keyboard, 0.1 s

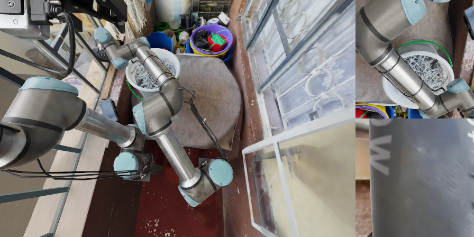R -399 712 768, -6 87 49, 8 -49 87, 87. L -168 192 292, 1 88 47, -100 -2 6, 88. Camera 907, -3 93 38, 100 3 0

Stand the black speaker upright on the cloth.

R> x1
